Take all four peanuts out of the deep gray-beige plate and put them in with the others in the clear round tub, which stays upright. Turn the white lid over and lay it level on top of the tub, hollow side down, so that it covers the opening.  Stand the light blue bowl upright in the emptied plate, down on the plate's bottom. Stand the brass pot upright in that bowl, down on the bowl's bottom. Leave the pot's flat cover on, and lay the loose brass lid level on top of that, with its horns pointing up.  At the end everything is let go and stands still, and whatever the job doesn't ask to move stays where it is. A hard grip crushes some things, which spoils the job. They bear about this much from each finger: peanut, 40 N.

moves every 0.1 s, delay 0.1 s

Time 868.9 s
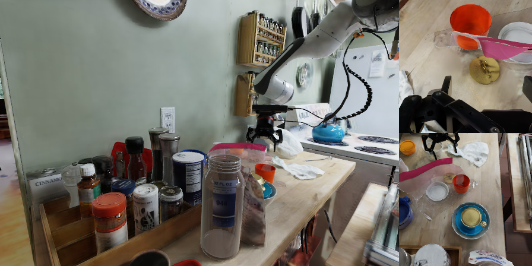C511 R566559444476574436407502536087e636432412

R495518504499501502500
R495519504
R495519503498501502500
R495517504
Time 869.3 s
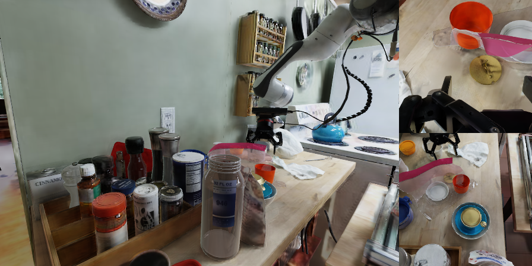C511 R566561444476573436407502536087e636433414

R495514505
R495511506
R496510506
R496509506
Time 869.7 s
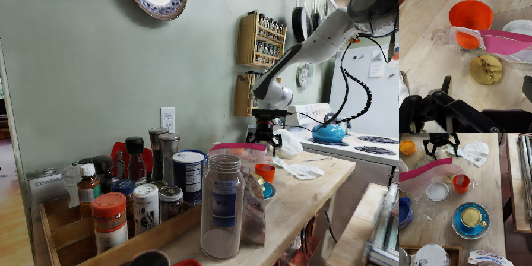C511 R566562444475572435407501537087e636435416

R497508505
R497507503
R498504501
hold
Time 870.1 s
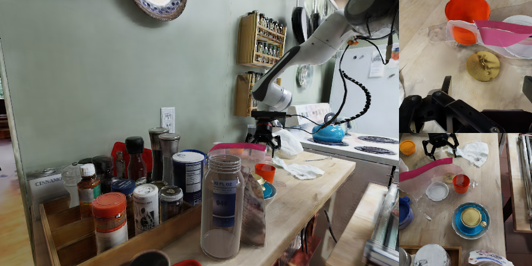C511 R565565445474571435407501537087e635436417

hold
R501498500
R501498500
R501498499
R501498499
R502499499
R502499499
R502499499
R501499499
R501499499
R501499499
R501499499
R501499499
R501499499
R502499499
R502499498
R502500498
hold
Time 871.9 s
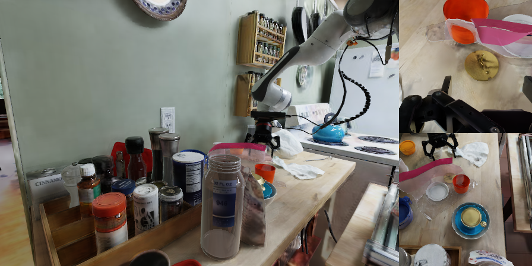C511 R565565445474572435407500537087e635436417

hold
hold
hold
hold
R497502497500500501460
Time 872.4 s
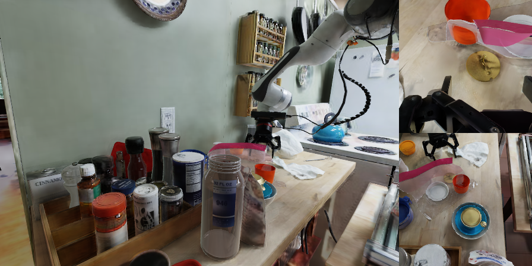C511 R565565445475572435407501537087e635436417

R495504493499500501460
R493505489499500501460
R490507487499500501460
R488509487499500501461
